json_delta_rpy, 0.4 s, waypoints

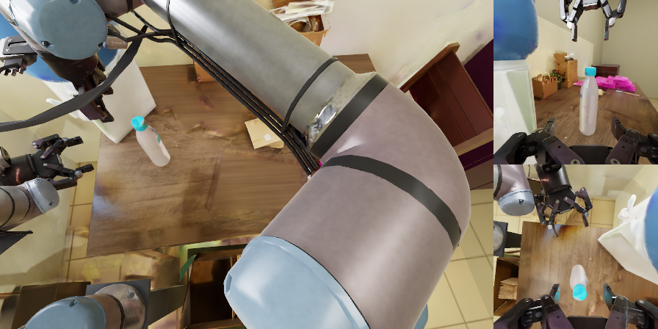R 433 254 295, 0 0 -100, 99 13 0, 70. L 396 365 150, 43 -87 -25, -89 -45 1, 88. Camera 68 0 747, 41 -8 -91, -9 -100 4

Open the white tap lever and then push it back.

{"done": true}
